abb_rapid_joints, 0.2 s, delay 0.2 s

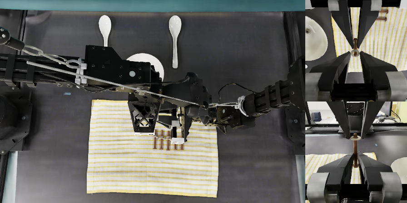R joints -1 30 42 -1 -75 1, 3 25 95, 0 100 3, 100 0 -1, 4. L joints 1 17 -6 -1 79 0, 4 32 140, -1 0 -100, -100 -1 1, 14. Camera -162 6 797, 27 1 -96, 2 -100 -1
T_ROB_R: MoveAbsJ [-0.6,30.2,42.3,-0.6,-74.6,0.6], vmax, fine, tool0;
T_ROB_R: g_MoveTo 4.2;
T_ROB_L: MoveAbsJ [0.6,17.5,-6.4,-0.5,79.3,0.2], vmax, fine, tool0;
T_ROB_L: g_MoveTo 14.2;

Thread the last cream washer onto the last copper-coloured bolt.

T_ROB_R: g_MoveTo 0.0;
T_ROB_L: MoveAbsJ [0.6,18.5,-6.6,-0.5,79.4,0.2], vmax, fine, tool0;
T_ROB_L: g_MoveTo 0.0;
